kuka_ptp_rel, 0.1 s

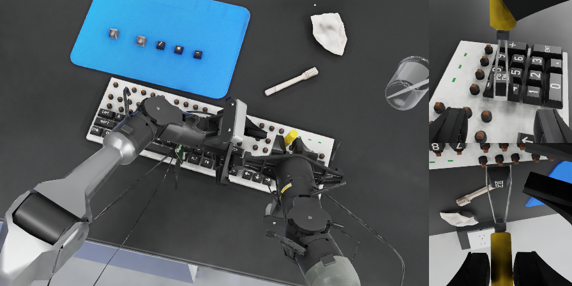R joints 30 105 -68 -77 15 -80, 462 -91 141, 81 17 -55, -10 98 16, 14. L joints -20 139 -107 -72 56 108, 470 -44 70, 11 -87 -49, -99 -9 -7, 39. Camera 114 -38 990, 36 8 -93, 21 -98 0

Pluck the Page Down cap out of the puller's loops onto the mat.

R: PTP_REL {A1 0.04, A2 -0.02, A3 0.03, A4 -0.03, A5 0.03, A6 0.06}
R: GRIP(0.0)
L: PTP_REL {A1 -0.01, A2 0.01, A3 0.06, A4 -0.05, A5 -0.05, A6 0.07}
L: GRIP(39.8)
